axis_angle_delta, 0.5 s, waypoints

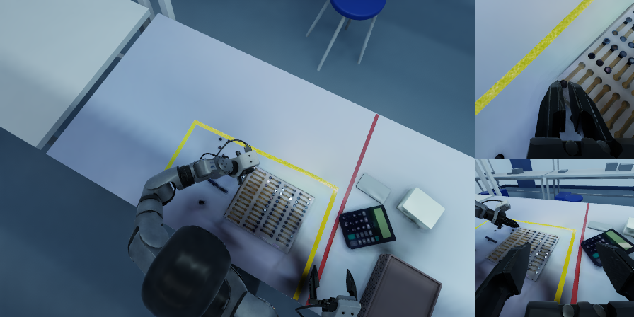R 168 -276 197, 88 40 -25, 39 -92 -7, 80. L 356 46 30, 50 -48 -72, -70 -72 0, 9. Camera 104 -38 964, 26 15 -95, 50 -87 0

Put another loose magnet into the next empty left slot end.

right position: 0.0 0.0 0.0
left position: -4.5 -6.4 0.0; rotation: -0.13 -0.05 0.99 7.1; gripper: 0.3
